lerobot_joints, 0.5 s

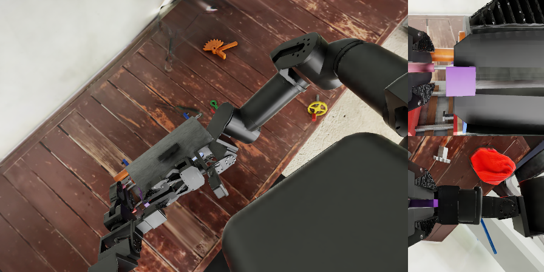R joints -51 -31 109 -84 6 -21 -28, 311 130 190, 26 96 -9, 67 -11 73, 12. L joints -10 55 -55 -109 -30 23 -13, 417 170 99, 64 -37 -68, -70 11 -71, 13. Camera 180 48 953, 18 -20 -96, -75 -66 0
{"right_j1.pos": -50.8, "right_j2.pos": -31.3, "right_j3.pos": 109.4, "right_j4.pos": -83.9, "right_j5.pos": 6.3, "right_j6.pos": -21.5, "right_j7.pos": -28.2, "right_grip.pos": 15, "left_j1.pos": -9.8, "left_j2.pos": 54.7, "left_j3.pos": -54.9, "left_j4.pos": -109.0, "left_j5.pos": -30.4, "left_j6.pos": 22.9, "left_j7.pos": -12.9, "left_grip.pos": 16}

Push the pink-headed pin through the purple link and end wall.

{"right_j1.pos": -50.8, "right_j2.pos": -31.3, "right_j3.pos": 109.4, "right_j4.pos": -83.9, "right_j5.pos": 6.3, "right_j6.pos": -21.4, "right_j7.pos": -28.2, "right_grip.pos": 0, "left_j1.pos": -10.0, "left_j2.pos": 53.1, "left_j3.pos": -55.7, "left_j4.pos": -109.5, "left_j5.pos": -31.6, "left_j6.pos": 24.4, "left_j7.pos": -13.6, "left_grip.pos": 0}
